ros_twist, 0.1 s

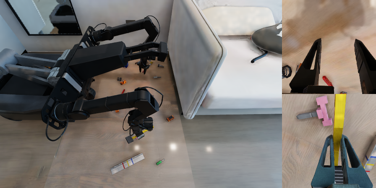R 256 -313 88, 8 4 -100, 57 -82 1, 10. L 259 298 68, -6 -12 -99, 82 -57 2, 43. Camera 287 -663 980, -2 61 -79, 100 5 1

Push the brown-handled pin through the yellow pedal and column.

right_twist: {linear: {x: -0.052, y: 0.282, z: -0.029}, angular: {x: -0.07, y: -0.11, z: -0.56}}
right_gripper: {position: 0.000}
left_twist: {linear: {x: -0.077, y: 0.234, z: -0.009}, angular: {x: 0.07, y: 0.00, z: -0.49}}
left_gripper: {position: 0.043}
